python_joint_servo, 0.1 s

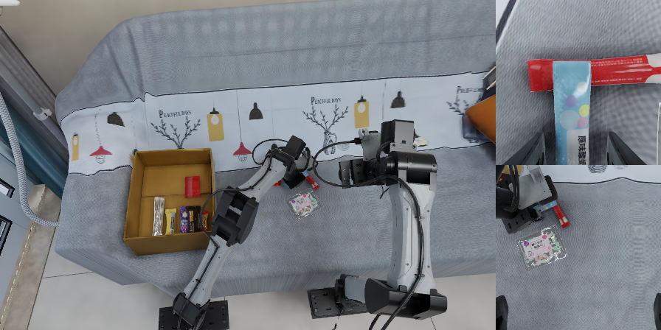R joints -13 77 98 -84 -7 -12, 273 -271 303, 48 1 -88, 2 -100 -1, 98. L joints -40 145 125 -48 9 24, 427 -161 17, 18 -37 -91, -91 -42 -1, 42. Camera -89 48 985, 53 -3 -85, -10 -99 -3
right.servo_j([-0.219, 1.336, 1.715, -1.468, -0.121, -0.208])
right.gripper.move(0.098)
left.servo_j([-0.695, 2.529, 2.184, -0.837, 0.162, 0.415])
left.gripper.move(0.042)

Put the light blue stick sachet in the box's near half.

left.servo_j([-0.692, 2.531, 2.180, -0.831, 0.163, 0.418])
left.gripper.move(0.035)
